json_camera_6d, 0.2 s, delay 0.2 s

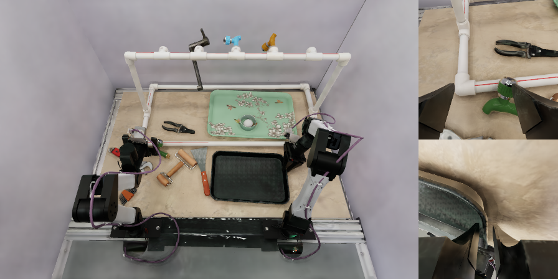R 352 131 1051, -37 61 70, 93 25 28, 21. L -288 5 1052, 8 -70 71, 100 9 -2, 90. Camera 998, -2 -51 -86
{"right": {"position": [0.352, 0.131, 1.051], "rotation": [0.003, -0.751, 0.661, 0.927, 0.249, 0.280], "gripper": 0.021}, "left": {"position": [-0.288, 0.005, 1.052], "rotation": [0.048, -0.706, -0.707, 0.995, 0.092, -0.024], "gripper": 0.090}}

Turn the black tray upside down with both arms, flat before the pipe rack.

{"right": {"position": [0.349, 0.129, 1.056], "rotation": [0.005, -0.761, 0.649, 0.929, 0.244, 0.278], "gripper": 0.020}, "left": {"position": [-0.288, 0.005, 1.052], "rotation": [0.048, -0.705, -0.708, 0.995, 0.092, -0.024], "gripper": 0.090}}
